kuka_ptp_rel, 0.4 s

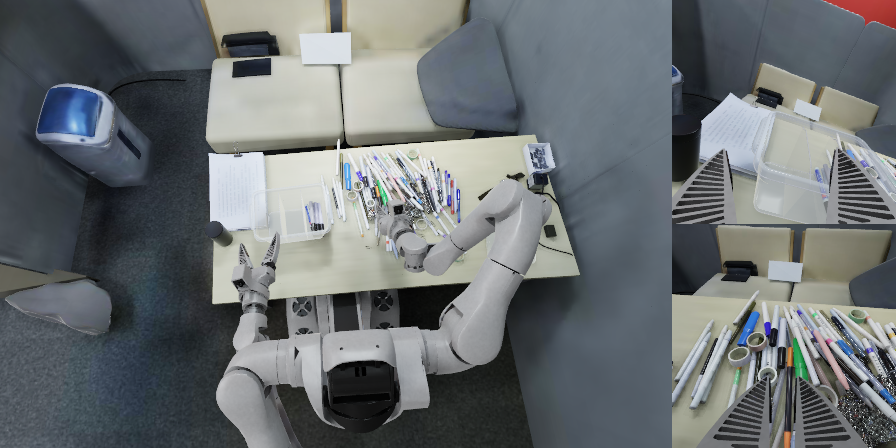R joints 46 -30 -175 -141 112 51 -50, 494 -159 97, 72 12 -69, 15 -99 -1, 29. L joints 141 -18 -10 -167 -18 31 -11, 354 272 207, 93 3 -37, 15 -94 31, 119. Camera 33 34 1272, 32 -1 -95, -6 -100 -1

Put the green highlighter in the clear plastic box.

R: PTP_REL {A1 -2.17, A2 -6.29, A3 0.18, A4 2.48, A5 -6.47, A6 -3.86, A7 -1.32}
R: GRIP(29.5)
